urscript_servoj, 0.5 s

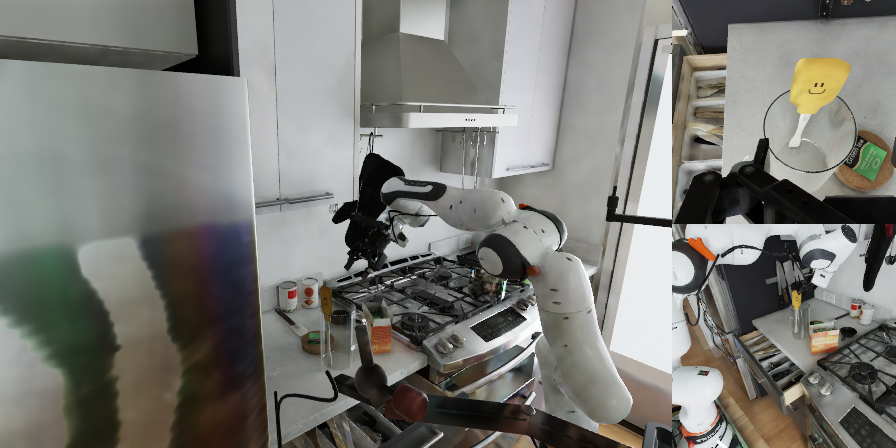R joints 45 16 -65 -94 60 91 75, 638 68 301, 15 69 -70, 98 -21 0, 88. Camera -157 953 782, 68 -69 -25, -71 -70 0
servoj([0.7914, 0.2821, -1.1322, -1.6391, 1.0481, 1.5950, 1.3020])
rq_move(0)

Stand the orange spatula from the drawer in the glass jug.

halt
